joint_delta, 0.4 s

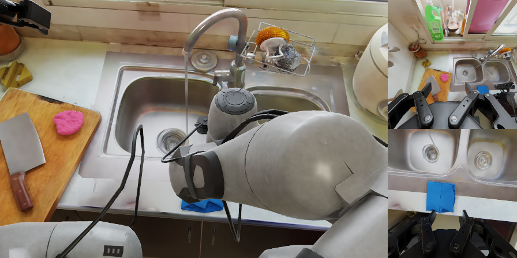R joints 3 -17 37 -170 26 153 8, 257 -41 89, -3 0 -100, 11 -99 0, 73. L joints 5 -57 14 -144 3 115 15, 349 335 495, 48 -3 -88, -2 -100 2, 88. Camera -106 -6 973, 50 4 -86, 9 -100 0

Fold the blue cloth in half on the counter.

R540363476492520388492515
